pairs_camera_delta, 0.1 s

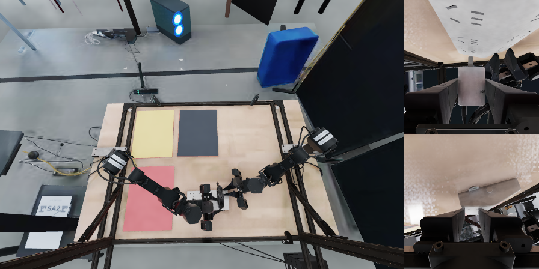R 117 284 854, -82 40 40, 5 76 -65, 20. L 79 322 789, 89 12 44, -4 -94 34, 36. Camera 929, 0 -42 -91

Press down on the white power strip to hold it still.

R: position x=+4 y=+2 z=+7 rotation rx=+0.5 ry=+1.0 rz=-0.8 | L: position x=+2 y=+1 z=+13 rotation rx=+0.5 ry=+0.5 rz=+0.4 grip=-36
